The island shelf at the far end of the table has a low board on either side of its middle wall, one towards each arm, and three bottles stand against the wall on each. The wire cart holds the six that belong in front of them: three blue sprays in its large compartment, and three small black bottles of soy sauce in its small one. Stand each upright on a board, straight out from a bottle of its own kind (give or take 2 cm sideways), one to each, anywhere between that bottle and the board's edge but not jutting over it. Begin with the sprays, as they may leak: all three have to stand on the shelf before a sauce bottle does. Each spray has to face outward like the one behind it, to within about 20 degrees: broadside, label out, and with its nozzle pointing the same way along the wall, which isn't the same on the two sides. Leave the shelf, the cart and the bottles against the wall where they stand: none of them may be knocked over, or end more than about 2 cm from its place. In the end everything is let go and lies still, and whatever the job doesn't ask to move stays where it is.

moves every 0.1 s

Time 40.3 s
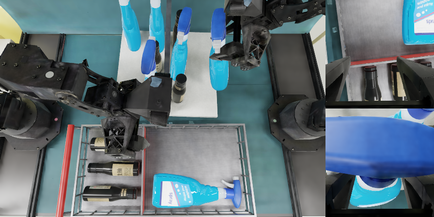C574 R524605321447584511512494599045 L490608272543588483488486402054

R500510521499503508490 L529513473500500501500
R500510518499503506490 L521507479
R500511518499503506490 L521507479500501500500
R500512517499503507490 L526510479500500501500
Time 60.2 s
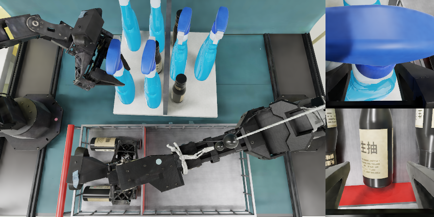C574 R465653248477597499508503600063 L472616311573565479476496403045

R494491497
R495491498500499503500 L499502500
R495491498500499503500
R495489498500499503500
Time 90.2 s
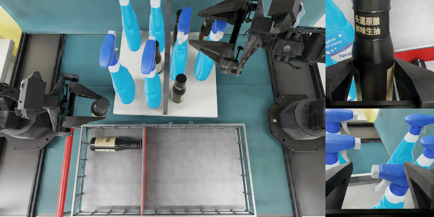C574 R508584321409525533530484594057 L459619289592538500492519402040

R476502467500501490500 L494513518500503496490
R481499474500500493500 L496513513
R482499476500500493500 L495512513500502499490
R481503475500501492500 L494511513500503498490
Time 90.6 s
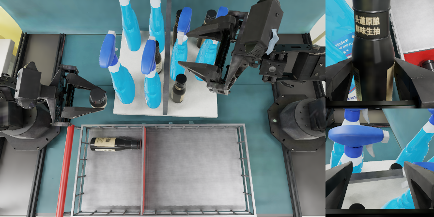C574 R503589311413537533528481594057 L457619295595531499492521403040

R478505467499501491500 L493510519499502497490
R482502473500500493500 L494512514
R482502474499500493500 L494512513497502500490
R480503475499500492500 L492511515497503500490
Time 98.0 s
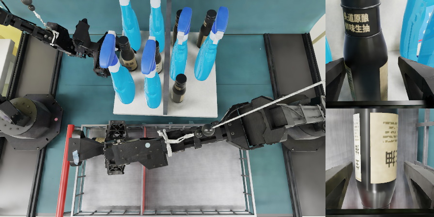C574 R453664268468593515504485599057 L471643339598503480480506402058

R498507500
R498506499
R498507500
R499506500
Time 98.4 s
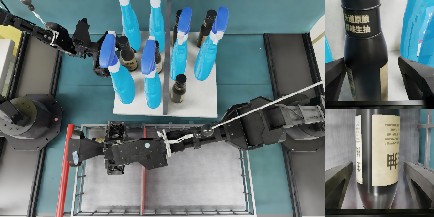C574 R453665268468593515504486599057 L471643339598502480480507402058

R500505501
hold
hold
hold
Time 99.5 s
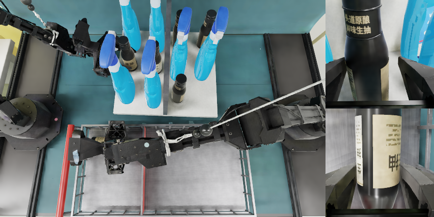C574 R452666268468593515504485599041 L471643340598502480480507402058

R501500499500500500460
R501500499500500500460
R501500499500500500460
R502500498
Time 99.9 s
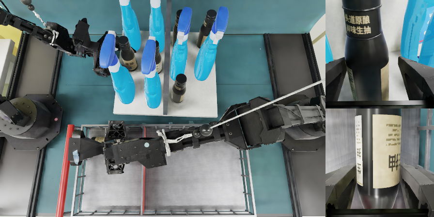C574 R452666268467593515504485599040 L471643340598502480480507402058

hold
R502500498
R501501498
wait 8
R501488498 L490496502
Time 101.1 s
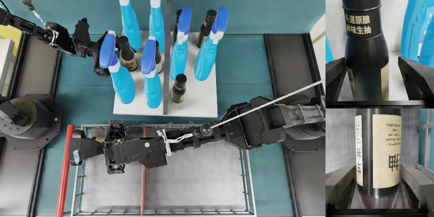C574 R453666268468593515504485599040 L471643340598503480480507402058

R503478499 L481491504
R503465498 L472491506
R501455496 L470495504
R498450496499499504490 L472498502
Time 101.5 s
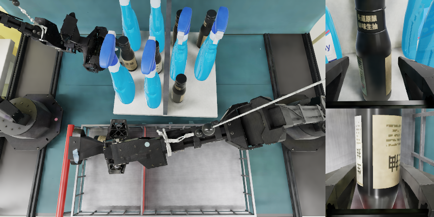C574 R456663269473595516505485599040 L462640343598502481481508402058

R497453495499498506490 L480499499
R496458496499498506490 L489499497
R496460497499498505490 L496500495
R496464497500498504490 L499501495
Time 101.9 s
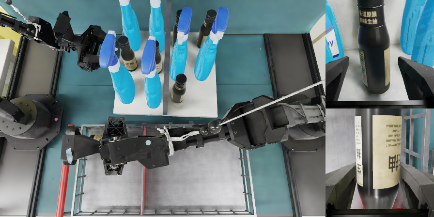C574 R455653268471594515505486599040 L459640344598502481481508402058

R497470496500498504490 L499501496
R497479498500499503490 L499501495
R497483499 L499501496
R497485497 L499501497
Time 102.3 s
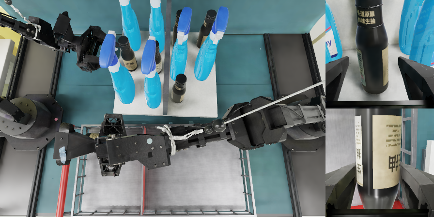C574 R455647268470594515506486599040 L459640343598502480480507402058

R497488498 L500500498
R497490498
R497494498
R497494497
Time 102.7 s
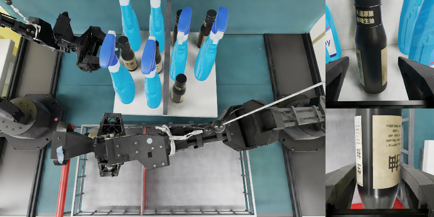C574 R455645268469594515506486599040 L458640343598502480480507402058

R497496497
R497495497501498502490
R497494497
R498497498
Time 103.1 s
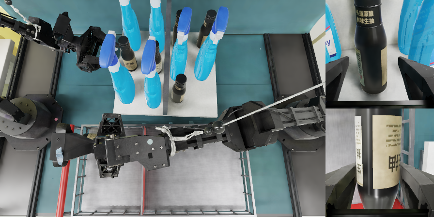C574 R455644268468594515505486599040 L458640343598502480480507402058

R498498499
hold
hold
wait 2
R504497501503496499490
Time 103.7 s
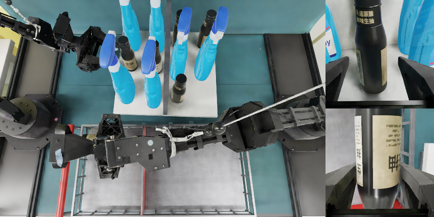C574 R454644267468593515503485599040 L458640343598502480480507402058

R509494501506492498490
R516490500509488497490
R522478498511485499490
R526473497513483499490
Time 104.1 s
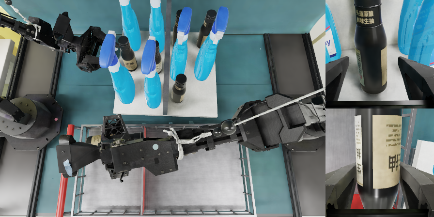C574 R458645268470593521490475596040 L458640343598502480480507402058

R528476499513482498490
R530479500513482498490
R531480502513483498490
R532480504514483499490
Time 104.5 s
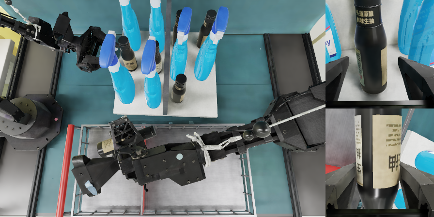C574 R469639268466590529465459585040 L458640343598502480480507402058

R533482503513483499490
R534483504513482499490
R534485504513482498490
R534487506513482499490
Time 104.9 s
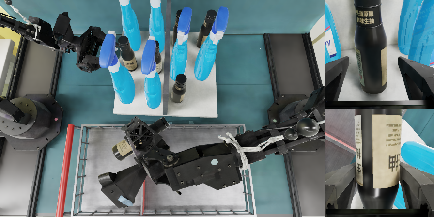C574 R478634269462586534449449569040 L458640343598502480480507402058

R535488507513482499490
R534489509513482499490
R533491510513482498490
R532493512513482498490
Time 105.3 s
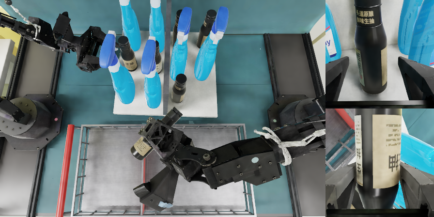C574 R490630272453580538433440544040 L458640343598502480480507402058

R531495513513483498490
R529497515514482499490
R527497516514482499490
R525499518514482499490
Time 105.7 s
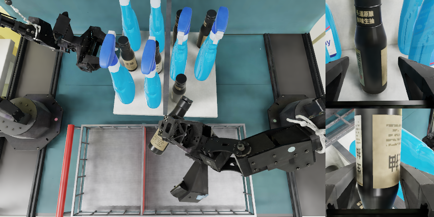C574 R499626277444573538426435517040 L458640343598502480480507402058

R524500519513482498490
R523501521513483498490
R522503524513484498490
R521504525514484499490
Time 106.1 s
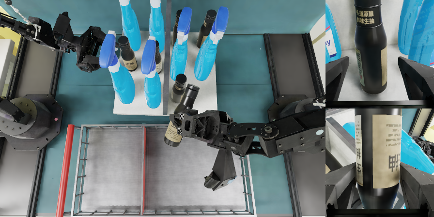C574 R505624282436568535425434492040 L458640343598502480480507402058

R520506525514484499490
R519506524514484499490
R518508524514484499490
R517509523515484499490
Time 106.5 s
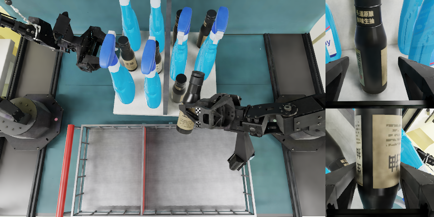C574 R511621290426560531433437461040 L458640343598502480480507402058

R518511523514484498490
R518512522515484498490
R518514521514485499490
R517517519514486499490
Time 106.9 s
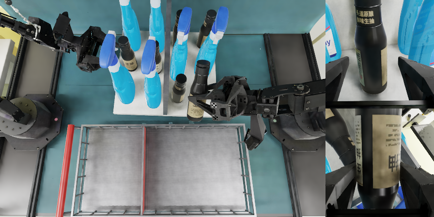C574 R515620297418552525446446436040 L458640343598502480480507402058

R517519518514486499490
R516520517515486499490
R516521517514486500490
R515523515515486500490
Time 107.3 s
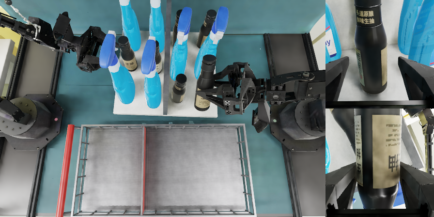C574 R519621303413545520460457419040 L458640343598502480480507402058

R515525514515487500490
R515527511515487500490
R514527511513489501490
R514530510512489501490
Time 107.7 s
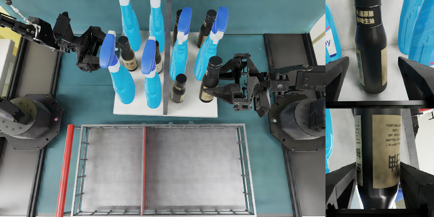C574 R523624308407536512480480404040 L458640343598502480480507402058

R514533509512489501490
R514541508511489500490
R512544506509490500490
R509536505504495499490
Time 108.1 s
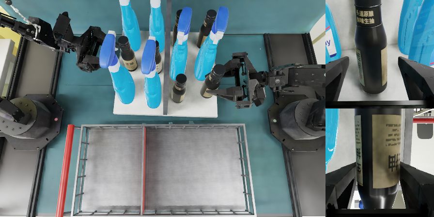C574 R526632311405530504495499400040 L458640343598502480480507402058

R506532503499499498490
R505532501497500497490
R504532500497501497490
R505529501496502497490
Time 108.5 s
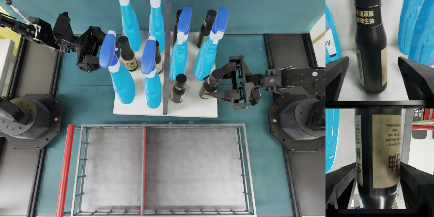C574 R526637311404529502498502400040 L458640343598502480480507402058

R505524500496502497490
R505523500495502496490
R505523501496502496490
R505523500496502496490
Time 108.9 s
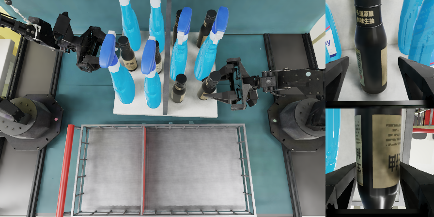C574 R525640311404529502498502400040 L458640343598502480480507402058

R506523499496502496490
R506524499496502496490
R506521499496501496490
R507518498496501496490
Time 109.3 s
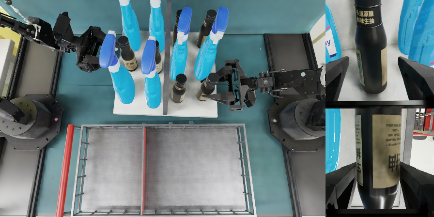C574 R525643311404529502498502400040 L458640343598502480480507402058

R507515498496502496490
R507515499496502496490
R507515499496502496490
R508515499496502496490
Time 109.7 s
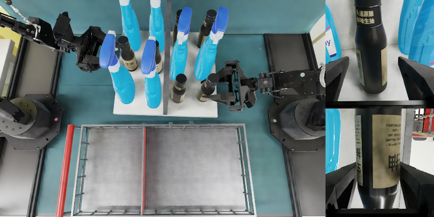C574 R525644311405530502498500400040 L458640343598502480480507402058

R506511499497501497490
R503506500
R502503500
R501502500
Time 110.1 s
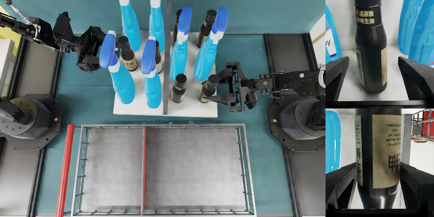C574 R526646311405531502497499400040 L458640343598502480480507402058

R501502500
R501502500
hold
R500501500500500500518
R501501500500500499518
R501501500500500499516
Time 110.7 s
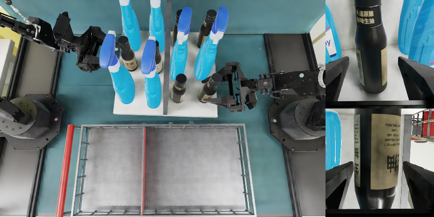C574 R527647311405532502497498400056 L458640343598502480480507402058

hold
hold
hold
hold
hold
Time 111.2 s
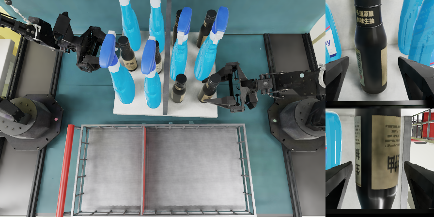C574 R527647311405532502497498400058 L458640343598502480480507402058

hold
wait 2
R505495500
R510490500
R515488500
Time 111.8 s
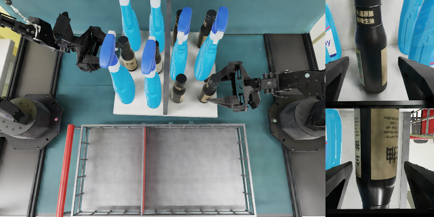C574 R529644311405532502497498400058 L458640343598502480480507402058

R517489500
R516491500
R514494500
R511496500
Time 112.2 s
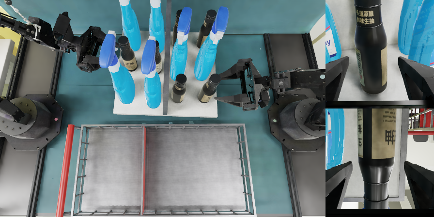C574 R535641311405532502497498400058 L458640343598502480480507402058

R509497500
R508498500
R507497500
R507498500
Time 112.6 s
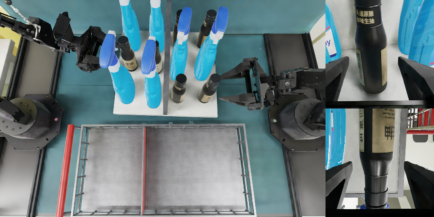C574 R538640311405532502497498400058 L458640343598502480480507402058

R507498500
R504499500
hold
hold
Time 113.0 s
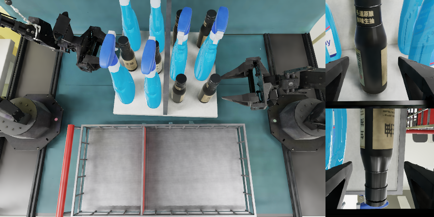C574 R539639310405532502497499400058 L458640343598502480480507402058

hold
hold
hold
hold
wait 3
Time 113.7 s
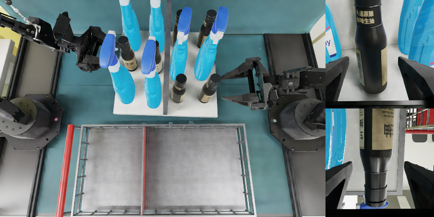C574 R539639310405532502497498400058 L458640343598502480480507402058

hold
hold
hold
hold
